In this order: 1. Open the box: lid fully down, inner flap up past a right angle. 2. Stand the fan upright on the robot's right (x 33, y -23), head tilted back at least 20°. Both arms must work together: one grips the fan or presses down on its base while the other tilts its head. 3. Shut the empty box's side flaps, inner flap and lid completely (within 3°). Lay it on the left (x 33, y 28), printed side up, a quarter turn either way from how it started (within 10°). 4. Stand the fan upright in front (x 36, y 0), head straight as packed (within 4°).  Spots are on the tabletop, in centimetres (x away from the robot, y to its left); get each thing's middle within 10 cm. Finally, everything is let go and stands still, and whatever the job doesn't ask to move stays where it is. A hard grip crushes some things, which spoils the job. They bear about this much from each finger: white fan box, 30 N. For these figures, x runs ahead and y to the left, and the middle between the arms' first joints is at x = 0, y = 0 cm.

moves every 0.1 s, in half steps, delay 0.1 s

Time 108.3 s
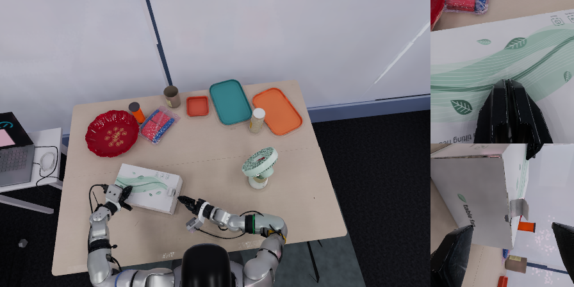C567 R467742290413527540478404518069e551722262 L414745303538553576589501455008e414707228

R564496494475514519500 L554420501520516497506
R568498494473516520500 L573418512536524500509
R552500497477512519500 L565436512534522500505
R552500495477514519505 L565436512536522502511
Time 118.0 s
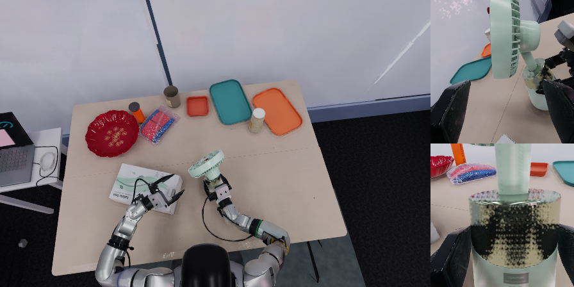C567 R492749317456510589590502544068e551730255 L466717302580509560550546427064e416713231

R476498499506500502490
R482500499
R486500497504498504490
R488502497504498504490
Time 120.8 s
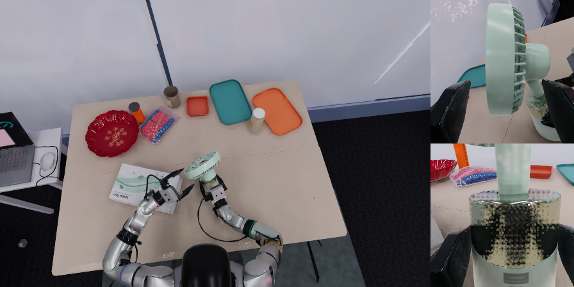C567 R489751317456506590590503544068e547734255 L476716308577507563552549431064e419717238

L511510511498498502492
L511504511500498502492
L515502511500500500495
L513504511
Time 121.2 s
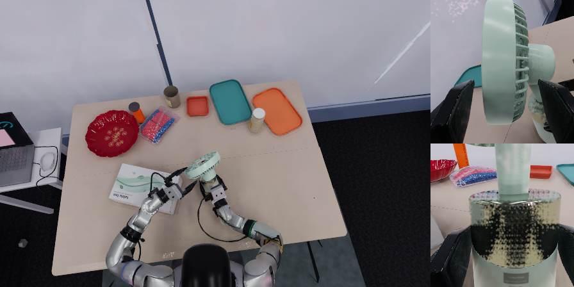C567 R489751317456506590590503544068e547734255 L478717310576508564553549431057e420718241

L513504511
L513504511
L510502509
L506502504500500502460
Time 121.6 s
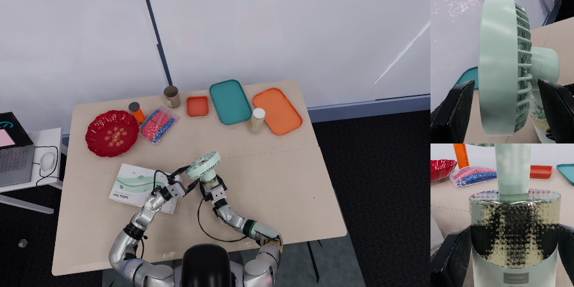C567 R489751317456506590590503544068e547734255 L480718312576508564553549431050e422719243

L502500502500500502460
L502500500500500502460
L502500500502500500461
L502500500502500500461
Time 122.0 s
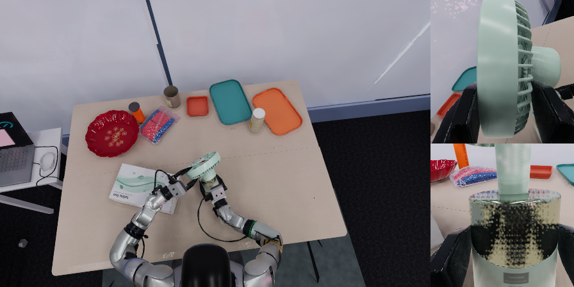C567 R489751317456506590590503544068e547734255 L480718312576509564553549431040e422719243

L502500500502500500461
hold
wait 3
L498504502486500491490
L496508506475500481490
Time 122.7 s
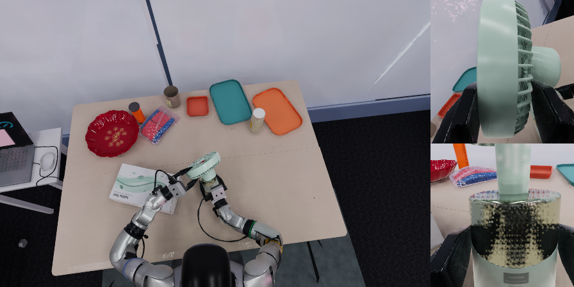C567 R489751317456506590590503544068e547734255 L480718312576509564552550431040e422719244

L494510508465500474490
L494512508464500472490
L496514508462500472490
L496516506462500470490
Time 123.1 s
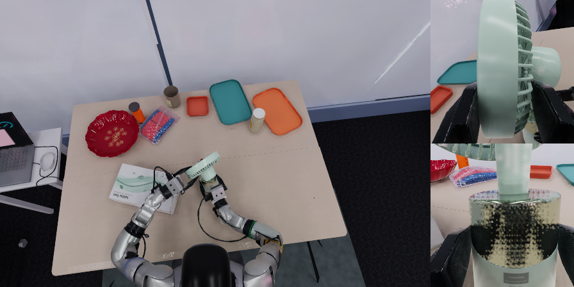C567 R489751317456506590590503544068e547734255 L479720313578510562559524422040e423720244

L496516506462500472490
L496516504462500472490
L498512502473500480490
L498508500485500489490
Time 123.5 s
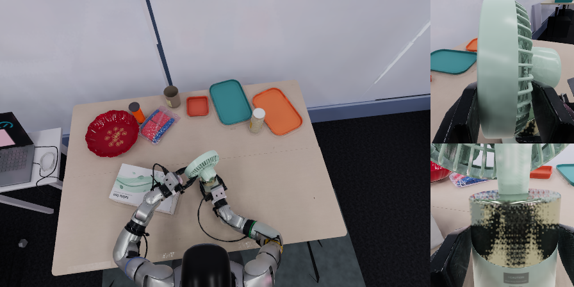C567 R489751317456506590590503544068e547734255 L479722314579510560560502420040e424721245

L500504500494500496490
hold
L500504500
hold
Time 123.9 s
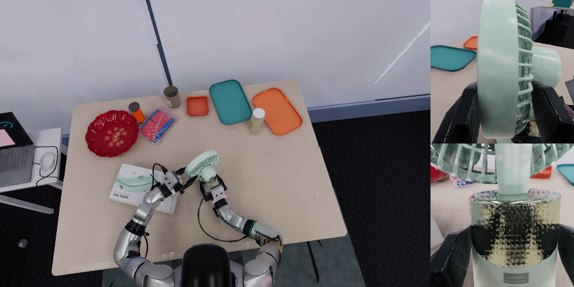C567 R489751317456506590590503544068e547734255 L479722314579510560560500420041e424721245

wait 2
L500504500496500500526
L500504500496500500526
L500504498498500500522
L502494498500502498505
L502494498
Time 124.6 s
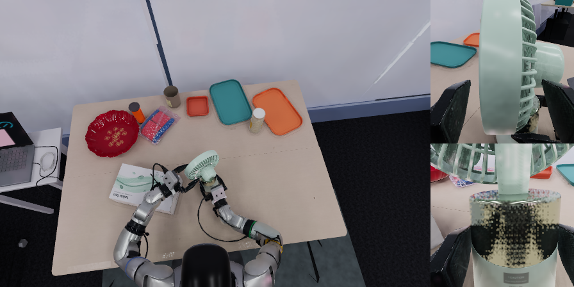C567 R489751317456506590590503544068e547734255 L479723314579511560561499421064e424721245

hold
hold
R500500500500502500515 L475496481
R500500500500500500515 L452494463
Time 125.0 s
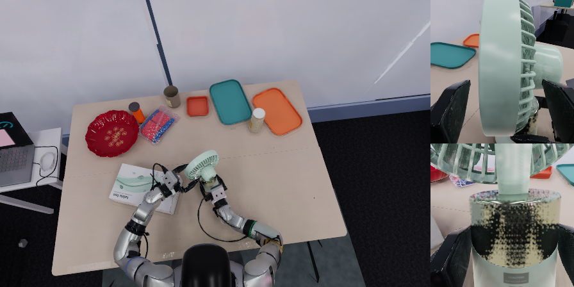C567 R489753316456508589590502544074e547734255 L476723313579512560561499421064e422720242

R500498500500500500512 L452490463
R515478481506502504500 L458482465
R527474453506502504500 L456484465
R530476438506500504500 L450488465
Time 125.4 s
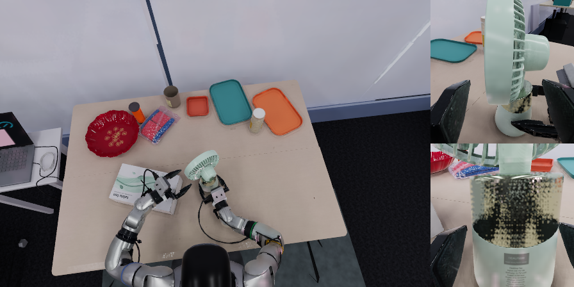C567 R492754313457510590590501543080e549733253 L469722307579512560561498421064e419718236

R513478451506498504500 L467486476
R510480461504498504500 L485488489
R510482463 L494494496
R514486463 L494500498
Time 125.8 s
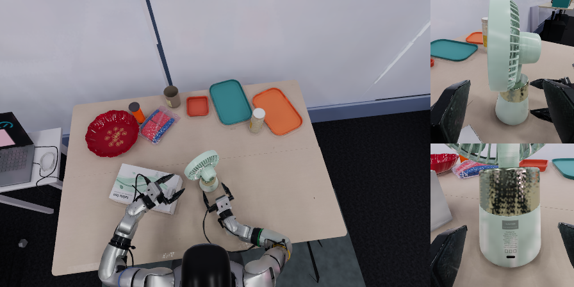C567 R496752305457509590590502543080e555732249 L466720304579510560560499420064e417716232

R508486468 L494502500
R507488476 L494502500
R505488480 L496504500
R505490482 L496504500
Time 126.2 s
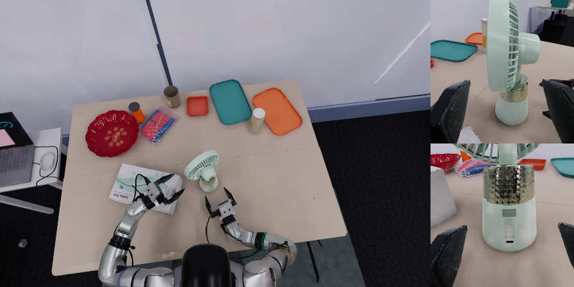C567 R497751301456509590590502544080e558732247 L465721304579510560560499420064e416716232

R505490482
R507490482
R505490482
R503492488
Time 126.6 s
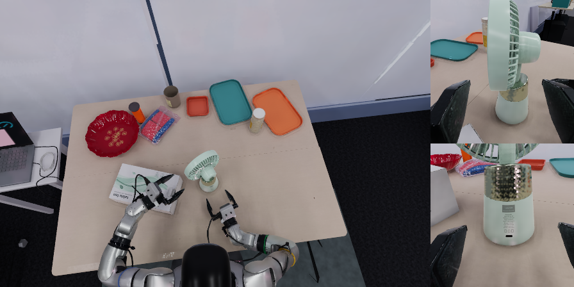C567 R499751298456509590590502544080e559731246 L465721304579510560561499420064e416716232

R500492492
R500494496
R500494496
R500494498
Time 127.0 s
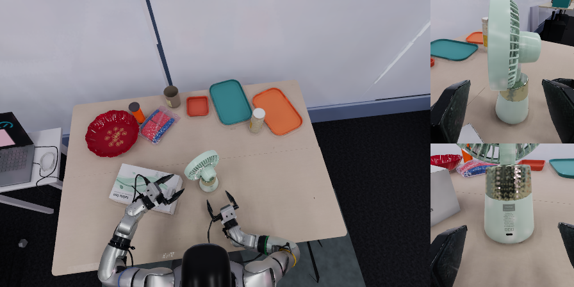C567 R499750297456508590590502544080e560731245 L465721304579510560561499420064e416716232

R498494498
R500496498
hold
hold
hold
